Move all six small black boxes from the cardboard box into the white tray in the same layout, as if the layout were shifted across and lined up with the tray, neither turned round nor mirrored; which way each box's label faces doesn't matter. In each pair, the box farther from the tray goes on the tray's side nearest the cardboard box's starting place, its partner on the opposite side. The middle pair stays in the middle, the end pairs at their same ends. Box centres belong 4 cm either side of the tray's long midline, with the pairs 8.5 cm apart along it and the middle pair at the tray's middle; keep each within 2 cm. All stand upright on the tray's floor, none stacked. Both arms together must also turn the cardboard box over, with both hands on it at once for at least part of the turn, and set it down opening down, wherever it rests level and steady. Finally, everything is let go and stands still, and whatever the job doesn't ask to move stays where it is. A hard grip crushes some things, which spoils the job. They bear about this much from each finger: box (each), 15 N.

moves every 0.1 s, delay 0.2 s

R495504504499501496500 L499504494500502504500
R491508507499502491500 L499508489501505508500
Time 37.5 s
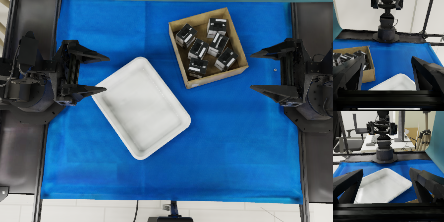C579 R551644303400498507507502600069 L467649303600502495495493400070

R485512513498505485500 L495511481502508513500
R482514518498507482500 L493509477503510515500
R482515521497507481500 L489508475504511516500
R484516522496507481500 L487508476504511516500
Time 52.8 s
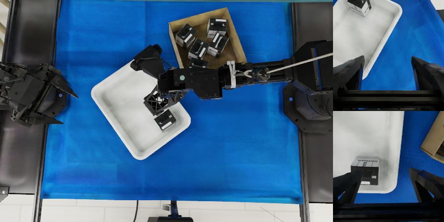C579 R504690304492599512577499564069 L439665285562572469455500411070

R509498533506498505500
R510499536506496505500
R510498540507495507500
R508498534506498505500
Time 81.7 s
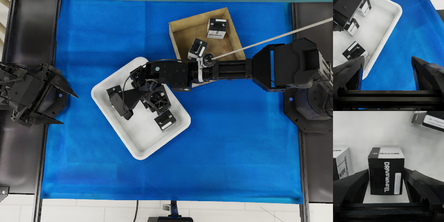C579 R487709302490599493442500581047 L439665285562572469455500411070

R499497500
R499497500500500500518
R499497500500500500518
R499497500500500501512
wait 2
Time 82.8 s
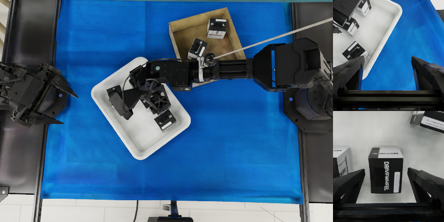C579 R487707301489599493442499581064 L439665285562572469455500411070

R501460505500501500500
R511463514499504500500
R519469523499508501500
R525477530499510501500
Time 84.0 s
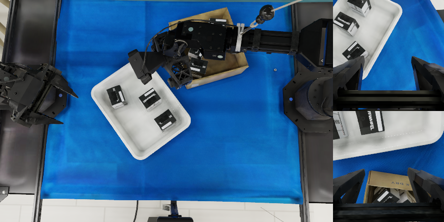C579 R504688318483598494458499591064 L439665285562572469455500411070

R521505526499509500500
R524505526498510500500
R529505531498511500500
R521505527499509499500
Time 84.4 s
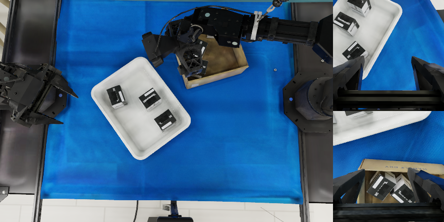C579 R511687327480598495467499595064 L439665285562572469455500411070

R522506527499509499500
R525507526499509500500
R529506532499511501500
R522507526499509500500
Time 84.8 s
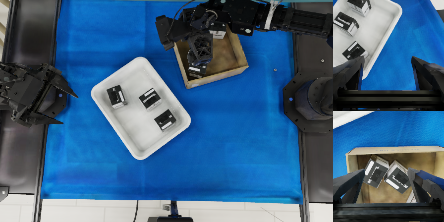C579 R520686337478597497479498598064 L439665285562572469455500411070

R522507525498509499500
R525507525498509499500
R530507531498511500500
R522508525499508500500
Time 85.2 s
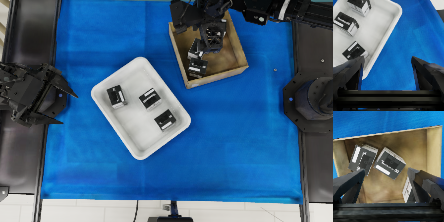C579 R528685345476597499489499599064 L439665285562572469455500411070

R522508524499508500500
R524508525498509500500
R529508531498511500500
R523508525498509499500
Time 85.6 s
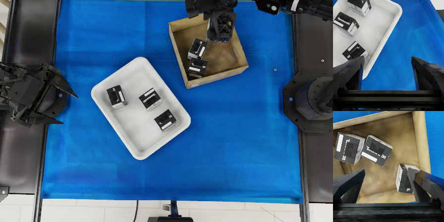C579 R536685353473596501498498600064 L439665285562572469455500411070

R520511520498506499500
R518513517498504499500
R519514518498505499500
R518513518498505499500
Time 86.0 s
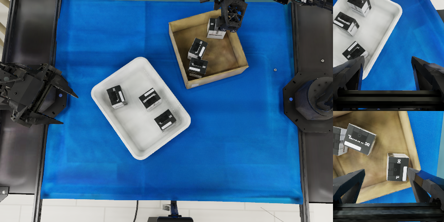C579 R541685360472596503504498600064 L439665285562572469455500411070

R513512512498504499500
R508516506498502498500
R506518503498501498500
R505520503498501498500
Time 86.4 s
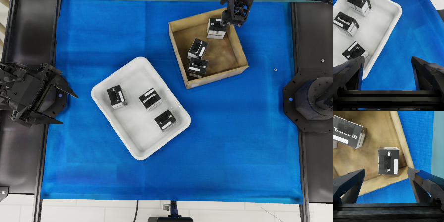C579 R545687364472596504508498600064 L439665285562572469455500411070

R505521503497501498500
R505521503497502498500
R506523503497502497500
R506523502497502497500
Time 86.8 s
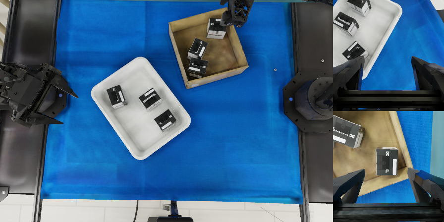C579 R546688365471596505508497600064 L439665285562572469455500411070

R505521501496501497500
R505518501496501497500
R505517501497501497500
R505516501497501497500
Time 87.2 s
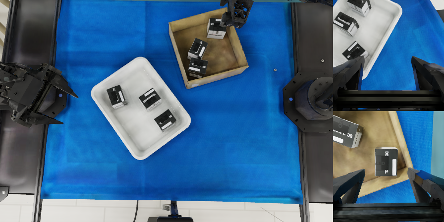C579 R546690365471596505508497600064 L439665285562572469455500411070

R504516501497501497500
R505516501497501497500
R503512501497501498500
R502507501
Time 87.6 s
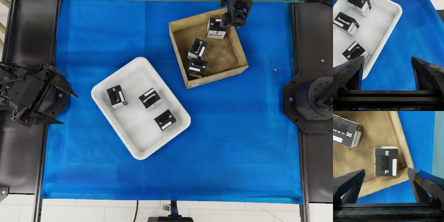C579 R546692365472596504508498600064 L439665285562572469455500411070

R501504500
hold
hold
hold
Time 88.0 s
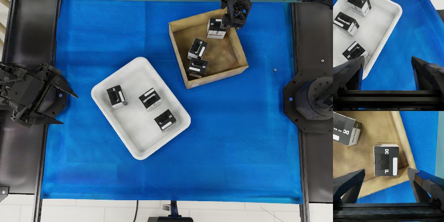C579 R547694365473596502509500600064 L439665285562572469455500411070

hold
R501510500500499500500
R503520500501498500500
R503518500
R502518500
R501518499
R500515499
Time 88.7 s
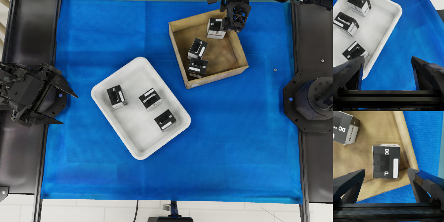C579 R548700365473596502507499600064 L439665285562572469455500411070

R501513499
R501512499
R500511499
R500508499
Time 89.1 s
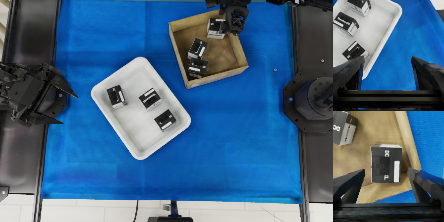C579 R548705365473596502507499600064 L439665285562572469455500411070

R500507499
R500508499
R501509499
R501509499
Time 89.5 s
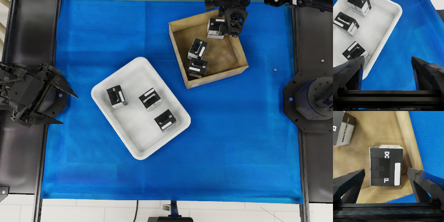C579 R548707365473596502507499600064 L439665285562572469455500411070

R500507499
R501505499
R501504499
R501504498499500499495
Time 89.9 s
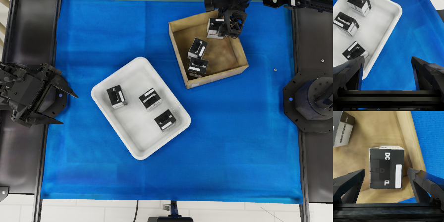C579 R547708365472596503507499600064 L439665285562572469455500411070

R501504498499500499495
R502504499499500499492
R502503499499500499492
R501502499499500499492
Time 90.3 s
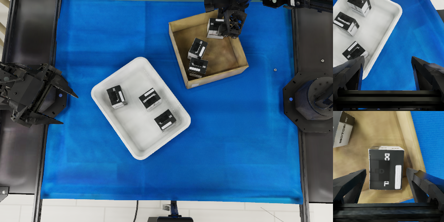C579 R547709365472596503507499600058 L439665285562572469455500411070

R501500499500500499492
R501500499500500500492
R500499500500500500492
R500499499500500500492
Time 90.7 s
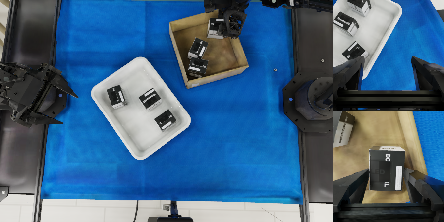C579 R548709365473596502506499600048 L439665285562572469455500411070

R500499499500500500495
R500499499500500500495
R500499499500500500506
hold
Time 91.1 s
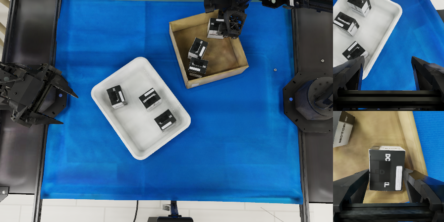C579 R548709365473596502507500600047 L439665285562572469455500411070

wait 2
R497494503
R494489505
R494476505
R493464506
R494453506503499502500
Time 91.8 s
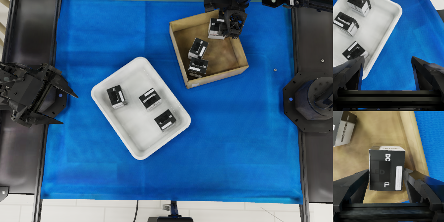C579 R548707365476597499508502600047 L439665285562572469455500411070

R493447506503499503500
R487449500503497503500
R480451494503495503500
R470465483503492503500
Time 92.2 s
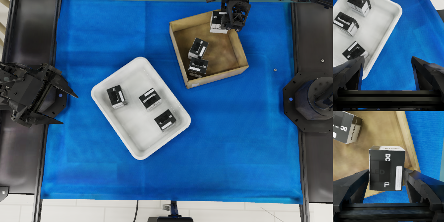C579 R548694365476597499507503600047 L439665285562572469455500411070

R463476477503489503500
R465484478503489503500
R463489479502489503500
R462495481502490502500
